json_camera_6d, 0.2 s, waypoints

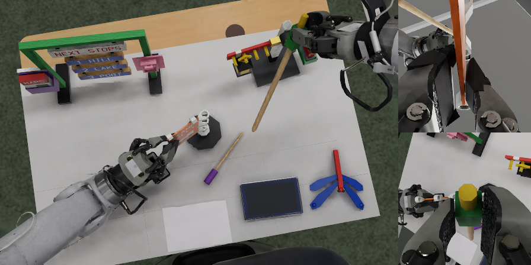R 158 -156 769, -65 -26 71, 75 -39 54, 18. L -55 14 995, 79 -60 -17, -58 -80 12, 3. Camera 1186, 0 -17 -99
{"right": {"position": [0.158, -0.156, 0.769], "rotation": [-0.132, -0.885, -0.447, 0.747, -0.385, 0.542], "gripper": 0.018}, "left": {"position": [-0.055, 0.014, 0.995], "rotation": [0.207, -0.003, 0.978, -0.583, -0.803, 0.121], "gripper": 0.003}}

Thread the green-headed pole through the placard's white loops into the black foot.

{"right": {"position": [0.128, -0.151, 0.748], "rotation": [-0.297, -0.722, -0.624, 0.630, -0.640, 0.441], "gripper": 0.000}, "left": {"position": [-0.055, 0.014, 0.995], "rotation": [0.206, -0.003, 0.978, -0.585, -0.802, 0.121], "gripper": 0.000}}
